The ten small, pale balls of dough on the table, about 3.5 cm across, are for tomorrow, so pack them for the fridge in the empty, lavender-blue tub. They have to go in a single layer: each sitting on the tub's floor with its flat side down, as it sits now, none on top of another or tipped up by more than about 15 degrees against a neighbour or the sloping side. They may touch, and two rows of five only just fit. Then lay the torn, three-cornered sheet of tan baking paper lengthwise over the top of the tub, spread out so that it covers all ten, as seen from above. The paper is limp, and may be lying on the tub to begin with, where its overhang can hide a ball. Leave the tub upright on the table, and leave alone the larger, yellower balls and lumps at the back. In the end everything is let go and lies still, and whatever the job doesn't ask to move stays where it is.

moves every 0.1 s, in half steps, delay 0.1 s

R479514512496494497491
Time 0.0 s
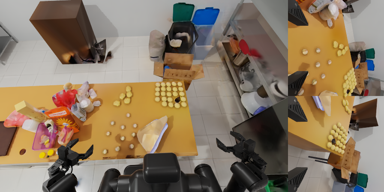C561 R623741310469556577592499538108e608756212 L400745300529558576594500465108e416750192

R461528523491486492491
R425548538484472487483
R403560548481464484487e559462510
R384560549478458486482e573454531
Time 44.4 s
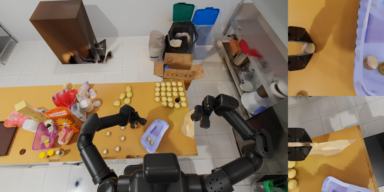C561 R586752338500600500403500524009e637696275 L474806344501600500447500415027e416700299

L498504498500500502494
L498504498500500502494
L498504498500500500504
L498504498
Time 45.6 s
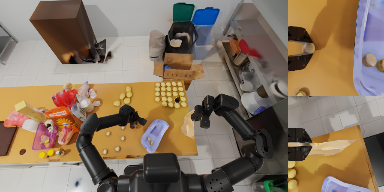C561 R586752338500600500403500524009e637696275 L473802343500600499447499415027e415698299

L543404486
L567434468
L601470440
L619486432
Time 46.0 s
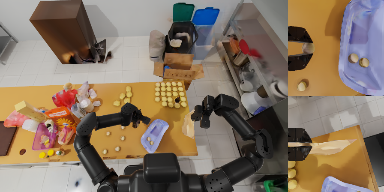C561 R586752338500600500403500524009e637696275 L483787339500600500448500415027e417691299

L623496424
L614496429
L583496451
L556496466
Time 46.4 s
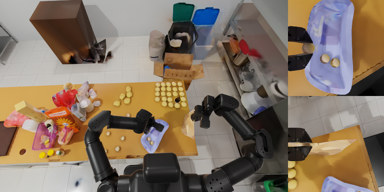C561 R586752338500600500403500524009e637696275 L505786325500600500447500415027e430692305

L525498487
L511498494
hold
hold
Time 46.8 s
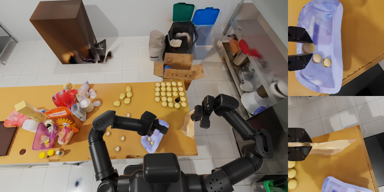C561 R586752338500600500403500524009e637696275 L509786323500600500447500415027e435693307

hold
hold
hold
hold
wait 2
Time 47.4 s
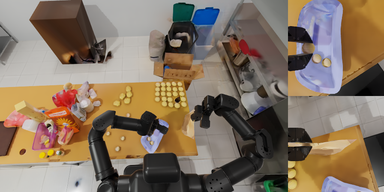C561 R586752338500600500403500524009e637696275 L510786323500600500447500415027e435693307

hold
hold
hold
L500514500
L498530500
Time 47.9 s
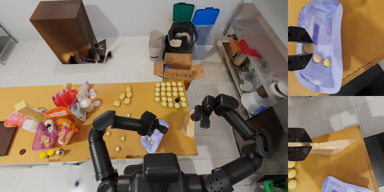C561 R586752338500600500403500524009e637696275 L510786323501600500447500415027e435694307

L496552497
L496566497
L496566497
L496560497
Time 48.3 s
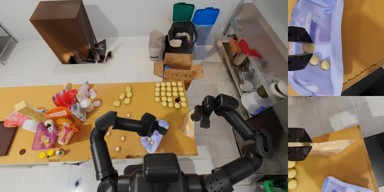C561 R586752338500600500403500524009e637696275 L509796323501600500447501415027e436699307

L498544498
L499534496
L500520500
L500512500
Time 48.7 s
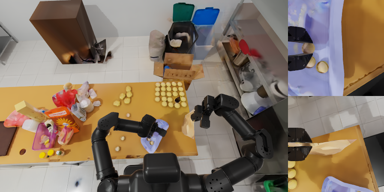C561 R586752338500600500403500524009e637696275 L509804323500600500447500415027e436703308

L497504495
L492500486
L484496478
L480494476
